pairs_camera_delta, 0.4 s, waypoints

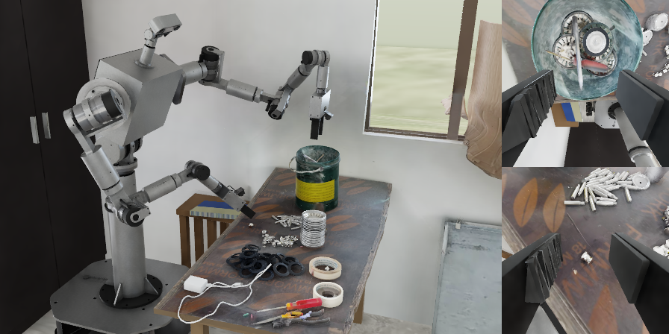R -13 163 2058, 63 54 56, 47 31 -83, 45. L 254 -130 2167, -6 93 36, -34 32 -88, 59. Camera 928, 0 -94 -34

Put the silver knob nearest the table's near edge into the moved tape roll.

R: position x=+14 y=+39 z=+18 rotation rx=-0.5 ry=-0.1 rz=+0.2 grip=-12 | L: position x=+0 y=+0 z=+0 rotation rx=+0.0 ry=-0.1 rz=+0.0 grip=+1
